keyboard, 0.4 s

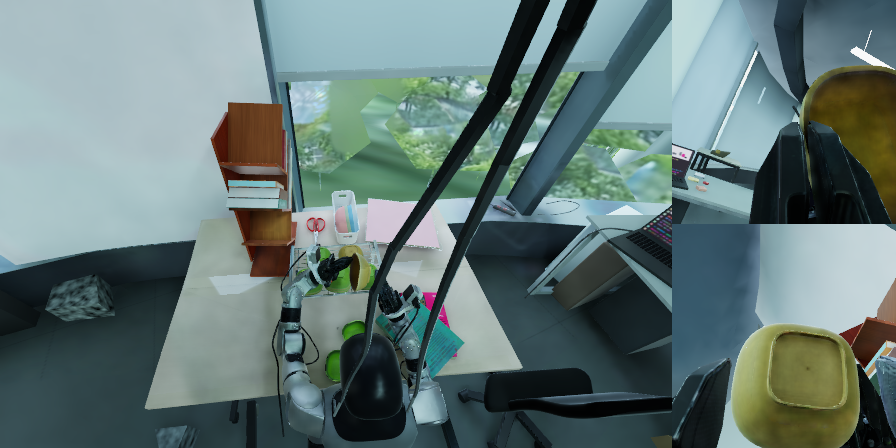R 105 660 394, -42 -80 42, 0 47 88, 69. L 28 650 454, 79 -61 4, -24 -36 -90, 2. Camera 1021, -1 74 67, 100 1 0

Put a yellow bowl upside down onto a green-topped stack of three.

R> a3 r8 s1 k1 e2 j9 L> d3 r9 w4 q1 l9 x2
